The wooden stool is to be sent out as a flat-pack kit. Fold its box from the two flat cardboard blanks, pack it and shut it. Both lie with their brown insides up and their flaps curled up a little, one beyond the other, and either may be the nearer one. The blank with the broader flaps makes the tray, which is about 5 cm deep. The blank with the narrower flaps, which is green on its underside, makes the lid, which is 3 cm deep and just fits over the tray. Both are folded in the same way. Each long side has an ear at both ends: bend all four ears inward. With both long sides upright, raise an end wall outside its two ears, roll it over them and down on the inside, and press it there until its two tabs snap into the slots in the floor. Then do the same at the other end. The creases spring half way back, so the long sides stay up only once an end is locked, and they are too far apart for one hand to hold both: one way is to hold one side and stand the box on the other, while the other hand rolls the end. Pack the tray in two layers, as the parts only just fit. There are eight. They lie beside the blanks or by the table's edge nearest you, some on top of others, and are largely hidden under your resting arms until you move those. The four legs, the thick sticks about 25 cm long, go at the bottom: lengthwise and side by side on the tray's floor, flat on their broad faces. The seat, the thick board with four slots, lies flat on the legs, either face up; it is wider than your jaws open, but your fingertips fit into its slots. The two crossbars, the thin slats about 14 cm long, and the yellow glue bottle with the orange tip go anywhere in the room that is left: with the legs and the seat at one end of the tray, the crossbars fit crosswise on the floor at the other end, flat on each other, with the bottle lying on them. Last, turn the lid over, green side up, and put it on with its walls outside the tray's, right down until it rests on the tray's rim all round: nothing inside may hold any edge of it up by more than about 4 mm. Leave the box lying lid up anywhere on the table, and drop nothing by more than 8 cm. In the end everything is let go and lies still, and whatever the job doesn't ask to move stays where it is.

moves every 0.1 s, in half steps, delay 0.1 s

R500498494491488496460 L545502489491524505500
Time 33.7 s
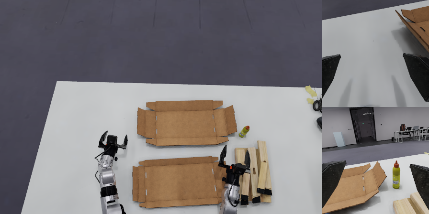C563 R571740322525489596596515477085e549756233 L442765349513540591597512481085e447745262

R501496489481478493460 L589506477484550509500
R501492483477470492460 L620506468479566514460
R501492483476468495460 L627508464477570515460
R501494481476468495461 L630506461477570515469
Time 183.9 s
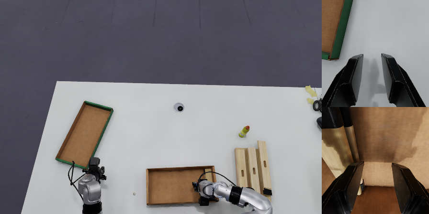C563 R537783292500597522400500498037e577724266 L426770311504584554600500493024e434739250

R484474501
R471448500
R470408498
R484386494
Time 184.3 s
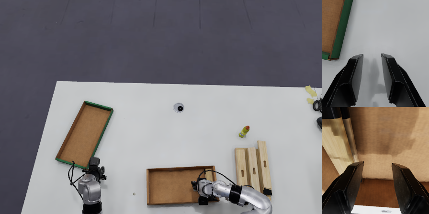C563 R534775293500597524400501498037e577721266 L426770311504584554600500493024e434739250

R502414493492526517500
R512454492486550531500e528452467
R516480499486566539500e531464456
R516484504488568539500
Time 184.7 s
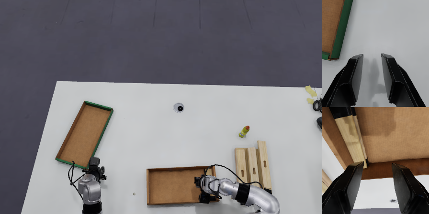C563 R537764293494598520403489523037e581713263 L426770311504584554600500493024e434739250

R514488504487570541500
R516482512491570540500
R515484516491572540509
R516486520492572538509
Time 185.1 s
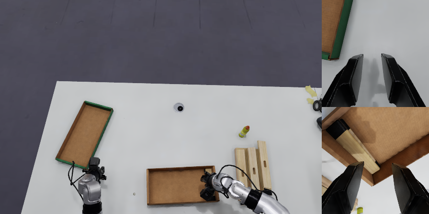C563 R540763293479596517426473562040e584709255 L426770311504584554600500493024e434739250

R519488524492574538505
R524488524494574537500
R526490524494576537500
R526490526495576535500
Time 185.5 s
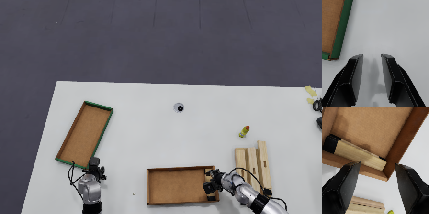C563 R544762296468591524468465588045e586705250 L426770311504584554600500493024e434739250

R529492527495576533500
R532494526495576533500
R536496525497576532500
R536496525496578530500
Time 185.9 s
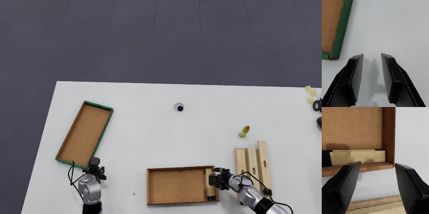C563 R549762299464586536517467593045e586702246 L426770311504584554600500493024e434739250

R540496524498578530500
R545496520498580528500
R550496515499580527500
R551496512499580527500
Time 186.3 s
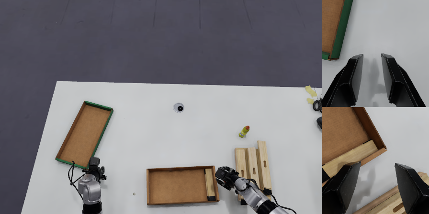C563 R556762302471581551562476574045e585699244 L426770311504584554600500493024e434739250

R559496508501580527500
R563498503499580525500
R571498494500580523500
R576498489502582522500
